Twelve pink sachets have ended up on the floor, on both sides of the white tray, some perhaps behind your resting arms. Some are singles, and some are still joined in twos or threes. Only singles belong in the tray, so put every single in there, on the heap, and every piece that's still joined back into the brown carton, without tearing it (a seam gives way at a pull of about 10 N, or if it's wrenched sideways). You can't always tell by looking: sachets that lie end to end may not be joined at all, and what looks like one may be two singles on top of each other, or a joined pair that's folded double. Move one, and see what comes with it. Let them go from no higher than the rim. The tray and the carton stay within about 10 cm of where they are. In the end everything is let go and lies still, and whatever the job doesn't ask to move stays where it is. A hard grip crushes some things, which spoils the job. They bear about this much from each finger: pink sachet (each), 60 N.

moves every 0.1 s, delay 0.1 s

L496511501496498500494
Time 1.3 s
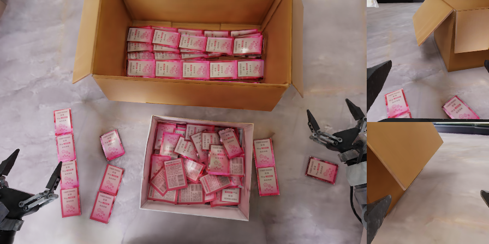C582 R585647284476524594597497525102e577574146 L415623252525528593597501474102e422551112

L491522502492496500494
L487535504488493500485e487503507
L483545505484490500488e485505511
L485548505483490500483
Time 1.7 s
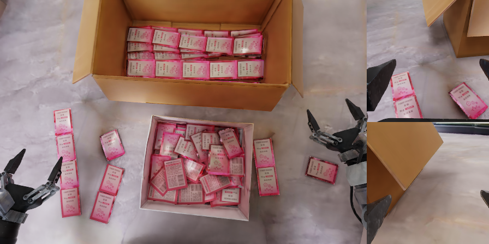C582 R585647284476524594597497525102e577574146 L410635253516541590599499483090e420553114

L485547506483490500489
L485546505483490500493
L485545505484489501500e494517522
L486543504485489501500e494517524
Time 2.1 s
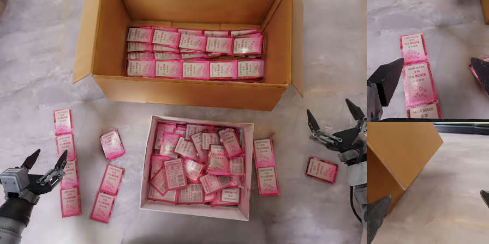C582 R585647284476524594597497525102e577574146 L402655254502563577600497500077e419558121

L488542504484491501500
L491529504489493501500
L495516505494496500500
L499510500497498500500
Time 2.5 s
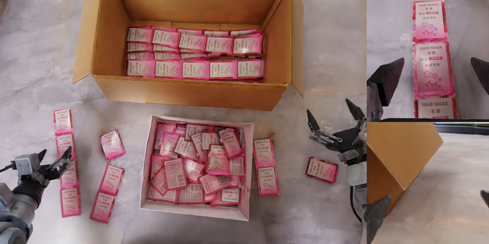C582 R585647284476524594597497525102e577574146 L397669255492577564599500512077e418565129

L500503501
Le495499501
Le495499501
hold
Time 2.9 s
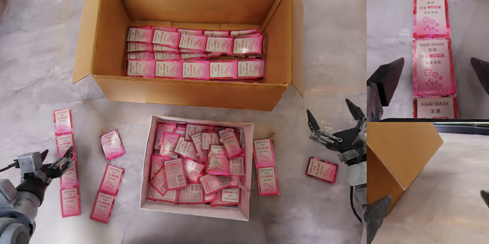C582 R585647284476524594597497525102e577574146 L397671255491578562599501514077e418566131

hold
hold
L500504499
L499507499
L499508500499499500500
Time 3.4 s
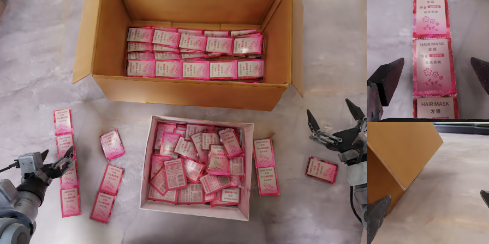C582 R585647284476524594597497525102e577574146 L397671254491578562599501514077e418566131

L499507502
L500507502500499500500e495501504
L500508500e494500504
L500507500500499500500
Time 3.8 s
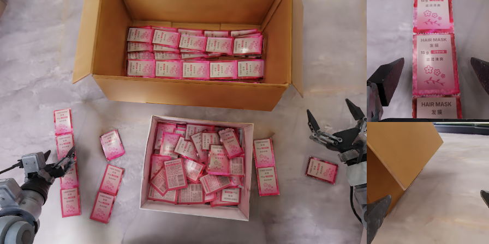C582 R585647284476524594597497525102e577574146 L397675254490578562599501515077e417566133

L499507501
L500507502
L500508501500498499500
L501507501
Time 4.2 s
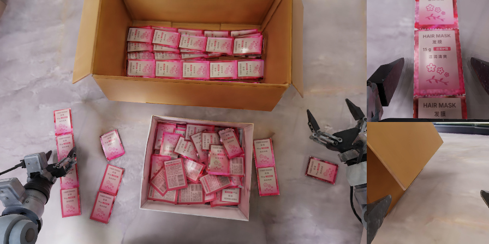C582 R585647284476524594597497525102e577574146 L396677254489578562599501516077e417567134

L501506501e494500504
L500506502e492499504
L500505501
L500504501
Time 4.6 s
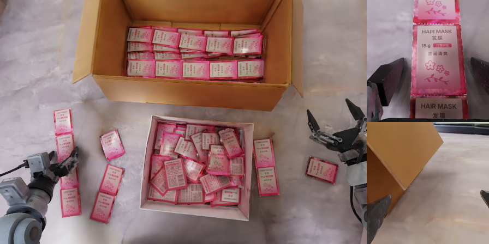C582 R585647284476524594597497525102e577574146 L396680254489578562598500518077e416567135

L500500500
L500500500
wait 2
L500499500
hold
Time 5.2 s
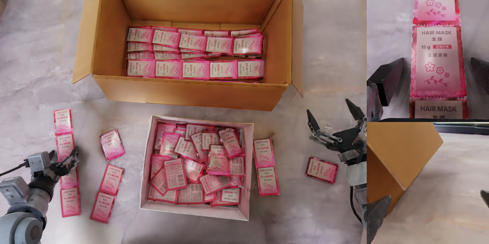C582 R585647284476524594597497525102e577574146 L396680255489578562598500518077e416568136

L500499500500500500474
L500499500500500500474
L500500499500500500482
L500501498500500500492
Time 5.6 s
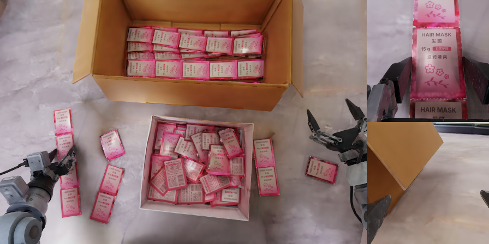C582 R585647284476524594597497525102e577574146 L396679255489578562598500518059e416567135

L500501499500500500492
L500501499500500500492
L504491500
L507481500
L518467505
L529460508
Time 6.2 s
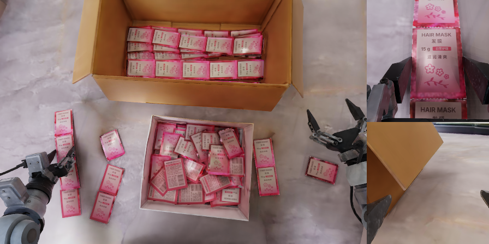C582 R585647284476524594597497525102e577574146 L398675254488578561598501518059e416566133

L522473508
L509489505e496497498
Le494498500
hold
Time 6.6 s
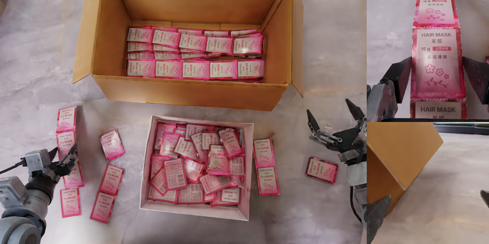C582 R585647284476524594597497525102e577574146 L404667256488578562598500518059e417564130

hold
hold
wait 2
L502487501502498499490
L504473502503496499490
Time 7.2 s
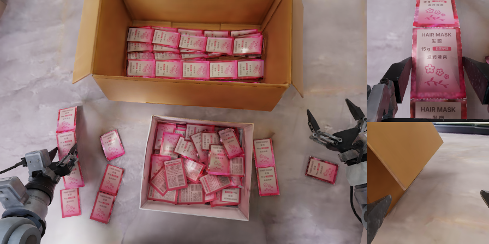C582 R585647284476524594597497525102e577574146 L404666256488577562598500518059e417564129

L509455506505493498490
L514443511506492496490e507491484
L518438516507492495490e503492489
L520439520507493496490
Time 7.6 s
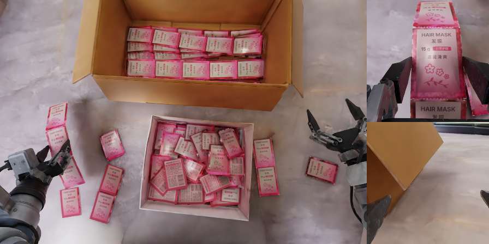C582 R585647284476524594597497525102e577574146 L408648258485574565596495528059e421562124

L526442524507493495490
L527443527507493494490e509510508
L529445534507493493490e503515518
L532448536506495493490
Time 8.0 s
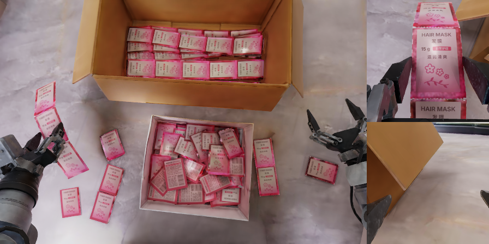C582 R585647284476524594597497525102e577574146 L417626267482570569591485539059e426564125

L535452539505495492490
L535456541505495492490e517527541
L538460544505496492490e511526548
L539465545504497493490
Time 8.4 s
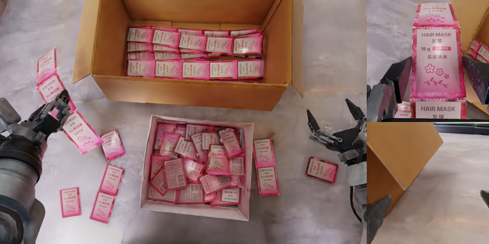C582 R585647284476524594597497525102e577574146 L430609281484569571585474545058e434574139

L542471547504497492490
L543478547503496491490e522517559
L545488548501497491490e514512561
L546493550500498492490
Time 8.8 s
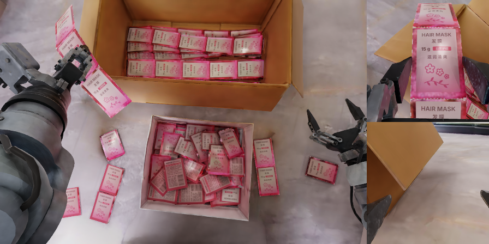C582 R585647284476524594597497525102e577574146 L447599299487568572579462549058e443581160

L547505547498498492490
L546513545498499492490e500500554
L541527539496500494490e495497547
L537535535495500496490
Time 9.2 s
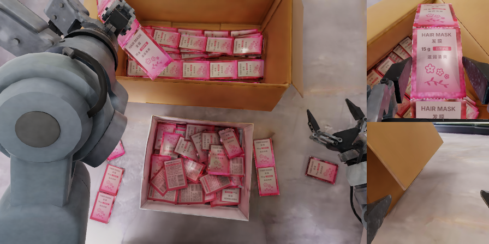C582 R585647284476524594597497525102e577574146 L466602316494571571572454552058e447583182

L533546527493500497490
L531552521493500497490e498494532
L524558514492501499490e495494527
L518560509492502501490
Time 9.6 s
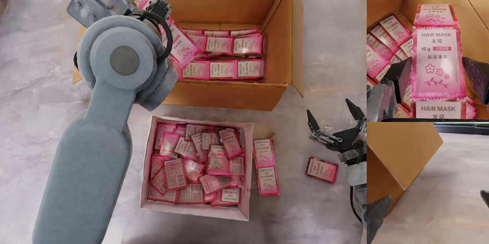C582 R585647284476524594597497525102e577574146 L479620326497577564569455557058e448581195

L514560503492501501490
L513559499492501501490e498494521
L509543498494501501490e492494519
L501527499496501502490
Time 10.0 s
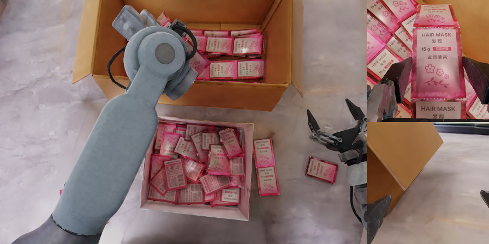C582 R585647284476524594597497525102e577574146 L485643327498583556570462560058e448579202

L500511501499500501519
L501502501500500501519e496498505
L502499502500500500514e496499504
L500498503
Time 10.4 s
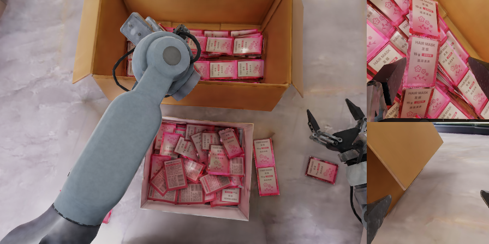C582 R585647284476524594597497525102e577574146 L485648326497584554571464561073e446578205

L499499502
hold
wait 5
L497489496501502502500
L495478492502504503500
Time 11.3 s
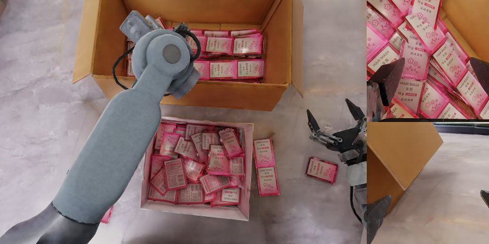C582 R585647284476524594597497525102e577574146 L485647327496584554571464561075e444578205

L492464484504508505500e465502490
L490456478505510507500e455500488
L488453474505512508500
L492455469505513507500
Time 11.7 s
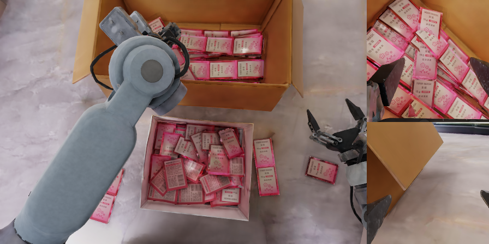C582 R585647284476524594597497525102e577574146 L479633320495581558580469552075e432578201

L487461463504512508500
L485466458503513509500
L484475453503514508500e454489468
L482483448502515508500
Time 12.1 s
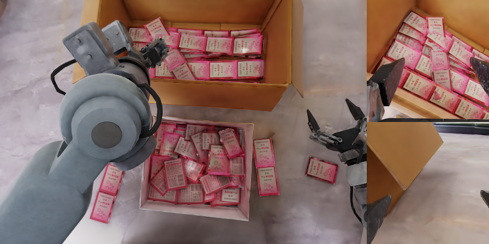C582 R585647284476524594597497525102e577574146 L471619306495578563591477535075e416576191

L482497444500515508500
L482505443499514508500
L481516442497513507500
L482523444497513506500
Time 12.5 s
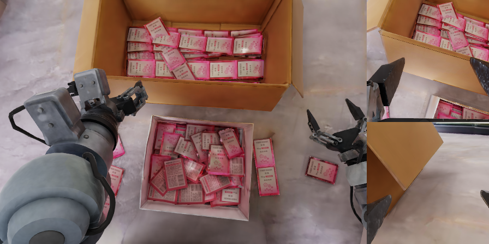C582 R585647284476524594597497525102e577574146 L462618284499577564598488516075e395567177

L480531446496512505500
L481536445495512505500
L480540448494511505500
L481544449494510504500
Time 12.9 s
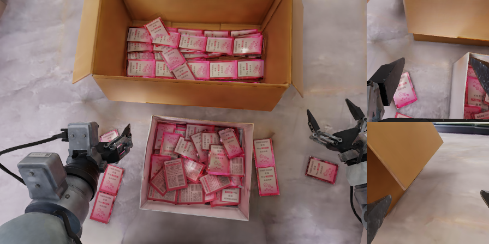C582 R585647284476524594597497525102e577574146 L453630264504580560600496499075e379552167

L479548453494509504500
L479551452493509503500
L479552455493509503500
L477553456493509503500e498493491
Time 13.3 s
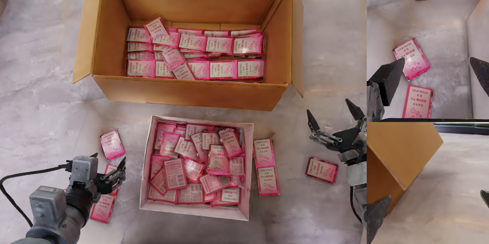C582 R585647284476524594597497525102e577574146 L446649247508584553599499486075e372542163

L479552460493508502500e501499491
L478550463493507502500
L485536474495505502500
L490525482496503502500
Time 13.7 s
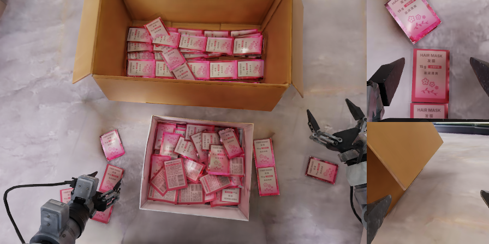C582 R585647284476524594597497525102e577574146 L437668233511589545597500474075e372541161

L499511492
L500504497
L503501499
L503501499
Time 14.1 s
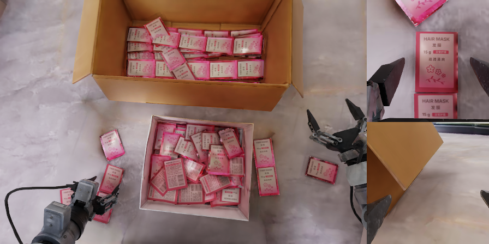C582 R585647284476524594597497525102e577574146 L435672230511590542596501473075e372542161

L503500498
L502500498
L502501498
L502501498
L502500498
L503500498
L503500498
L502500498
L502500498
L503501498
L503501498
L502500498
L502500498
L502500498
L502500498
L502500498
L502500498
L502501498
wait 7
L499511500
L498521501500501500500
L496519503
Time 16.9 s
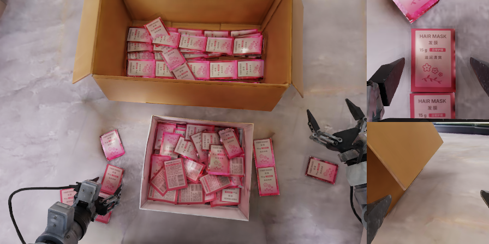C582 R585647284476524594597497525102e577574146 L436675229512590542596500472075e373543161

L496512504
L498505504501500500475
L500501503501500499475
L499498502500500500482
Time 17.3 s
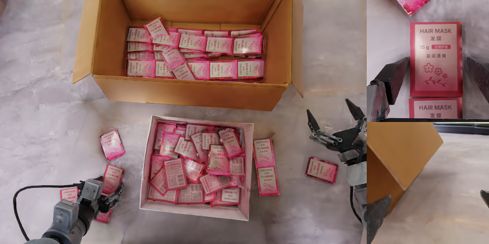C582 R585647284476524594597497525102e577574146 L436679229512590542596501471064e375546161

L499499500500500500492
L499499501500500500492
L499500501500500500493
L502490500
L505479499
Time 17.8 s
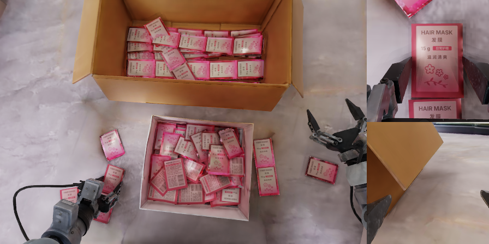C582 R585647284476524594597497525102e577574146 L436679229512590542596501471059e375545161

L518467497
L529461495
L524474496
L510490500e501499494
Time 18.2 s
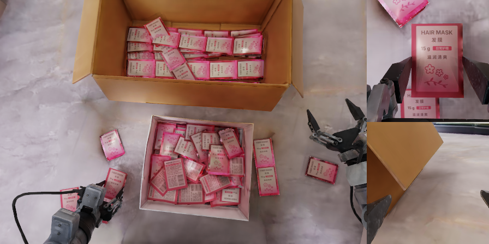C582 R585647284476524594597497525102e577574146 L443668227512590542596501471059e373542160

L498499501e501500496
L499499502
L500499502
L500499502
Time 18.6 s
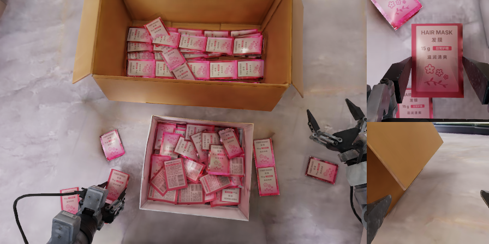C582 R585647284476524594597497525102e577574146 L443666227512590542596501471058e373542159

L500499502
L500499502
L500499502
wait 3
L503488506501498499490
L506477511502497498490
L517462517503497496490
L524454520503497495490
L537454522503497494490
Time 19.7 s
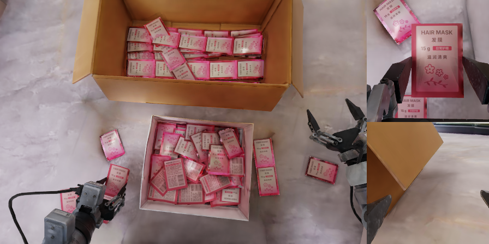C582 R585647284476524594597497525102e577574146 L448656232513588545597498475058e372541159

L543459522502497494490
L553470523502497493490e525534495
L555479524502497493490e533541498
L554497521500497493490
